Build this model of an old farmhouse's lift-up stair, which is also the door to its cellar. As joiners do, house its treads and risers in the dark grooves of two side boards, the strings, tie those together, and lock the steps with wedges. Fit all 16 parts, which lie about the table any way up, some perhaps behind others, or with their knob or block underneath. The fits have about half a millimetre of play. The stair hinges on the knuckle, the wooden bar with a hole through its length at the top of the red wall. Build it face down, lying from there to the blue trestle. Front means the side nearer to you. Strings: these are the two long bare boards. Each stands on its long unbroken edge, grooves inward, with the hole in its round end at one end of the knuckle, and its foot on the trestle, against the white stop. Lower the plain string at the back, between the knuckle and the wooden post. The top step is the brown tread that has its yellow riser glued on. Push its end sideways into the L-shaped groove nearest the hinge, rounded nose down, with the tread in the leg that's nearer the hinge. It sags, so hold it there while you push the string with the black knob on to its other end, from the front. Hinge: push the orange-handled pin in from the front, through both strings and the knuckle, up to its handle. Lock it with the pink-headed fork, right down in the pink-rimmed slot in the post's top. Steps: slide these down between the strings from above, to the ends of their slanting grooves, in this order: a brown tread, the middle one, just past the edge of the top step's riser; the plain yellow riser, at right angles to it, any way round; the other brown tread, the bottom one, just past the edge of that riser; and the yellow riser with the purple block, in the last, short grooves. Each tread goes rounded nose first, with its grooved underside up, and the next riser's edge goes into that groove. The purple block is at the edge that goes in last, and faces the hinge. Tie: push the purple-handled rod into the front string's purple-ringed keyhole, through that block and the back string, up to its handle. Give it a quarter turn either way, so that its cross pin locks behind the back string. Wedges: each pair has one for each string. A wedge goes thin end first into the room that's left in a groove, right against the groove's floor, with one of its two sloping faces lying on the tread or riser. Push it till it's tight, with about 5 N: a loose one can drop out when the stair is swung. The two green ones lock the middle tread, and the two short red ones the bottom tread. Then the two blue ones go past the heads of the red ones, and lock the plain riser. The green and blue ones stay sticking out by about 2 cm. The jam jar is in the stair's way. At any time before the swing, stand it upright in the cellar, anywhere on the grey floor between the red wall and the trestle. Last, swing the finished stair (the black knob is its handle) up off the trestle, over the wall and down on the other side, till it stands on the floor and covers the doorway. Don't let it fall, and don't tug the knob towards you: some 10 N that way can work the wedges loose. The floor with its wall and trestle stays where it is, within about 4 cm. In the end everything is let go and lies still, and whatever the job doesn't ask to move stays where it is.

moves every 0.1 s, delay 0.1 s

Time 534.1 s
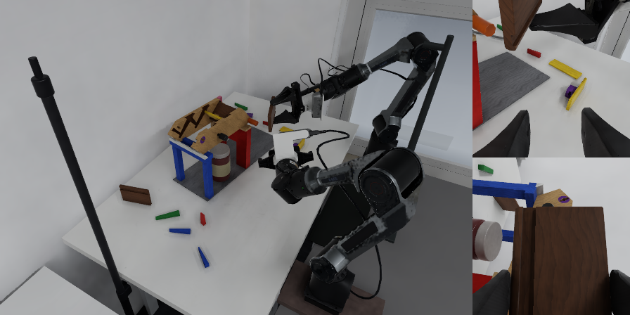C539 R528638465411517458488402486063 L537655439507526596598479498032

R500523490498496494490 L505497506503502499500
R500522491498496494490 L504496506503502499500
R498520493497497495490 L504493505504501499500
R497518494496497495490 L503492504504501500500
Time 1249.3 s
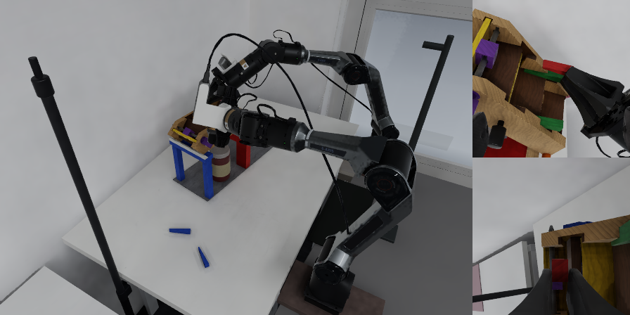C539 R478625463420556478541578547009 L490617434459536584519413546088

R499499501 L508499502500504499500
R499499501 L508499502500504499500
R499499501 L507498502500503500500
R499499501 L507498502
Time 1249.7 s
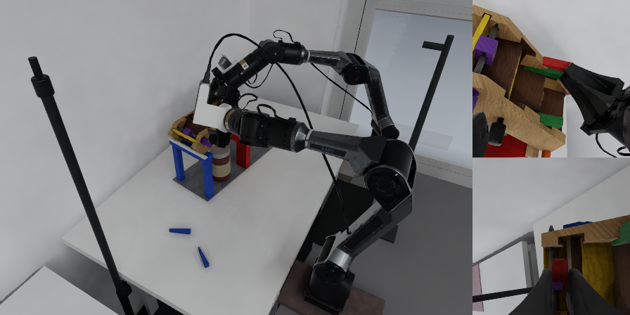C539 R478625463420556478541578547009 L491617434461536585519413546088

R499499501 L507498502
L506498501
R499499501 L505498501
R499499501 L506498501
L506498502
L506498502
L506498501
L506498501
L506498501
L506498501
L506498501
L505498501
L505498501
L506498501
L506498502
L506498502
L505498501
L505498501
R495503506504501500493 L501501501497505506500
R491506513508502500493 L498504501495508513500
R491509509507502500493 L495507502492511518500
R493511502505502499493 L493508502492512520500
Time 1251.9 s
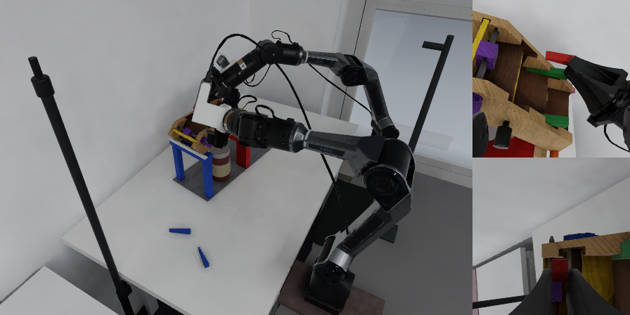C539 R475625466419555481540576550009 L490619434461536585528417548088

R497509498 L493510502491512520500
R499504496 L494510502492513520500
R501500495 L495511502492514520500
R501498494 L495512502492514520500
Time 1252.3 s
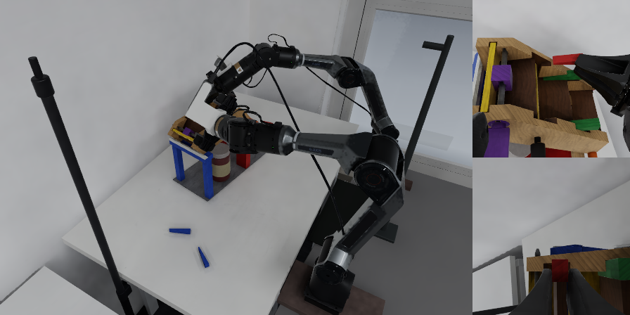C539 R474629468419557485543574552009 L484624433462537585553434553088

R501498494 L496512503493514519500
R502498495 L498511503494514518500
R502499494 L502506503496512513500
R502499494 L504504503498511511500
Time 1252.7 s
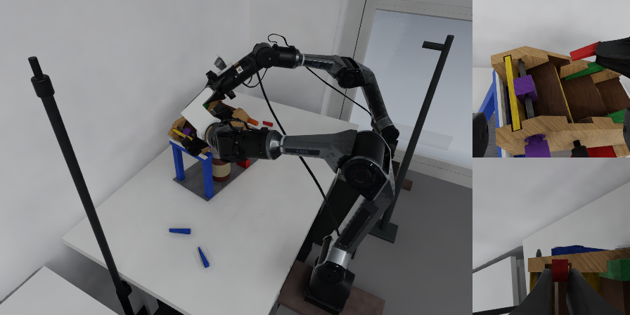C539 R473628468419557485543574552009 L480630432463537585569450552088

R502499494 L505502503499510509500
R502499495 L505502504499510509500
R502499495 L506501504500509507500
R502499495 L507501504500509507500
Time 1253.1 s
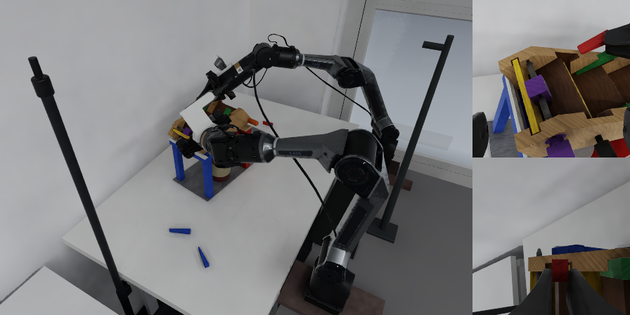C539 R474628467419557485542574552009 L477633431465538586579462549088

R502499496 L507500503500509507500
R502499497 L507499504500509507500
R502499497 L509497504502508504500
R502499497 L511495505503507501500
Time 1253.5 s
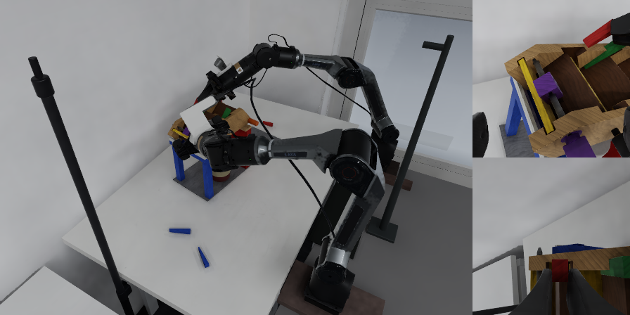C539 R474628467419557485542574552009 L475635430465538586583470547088

R502499497 L512493505503506499500
R502499497 L513493505503506499500
R502499496 L513493505504505499500
R501499497 L513493505504505499500
R501500498 L513493505503505499500
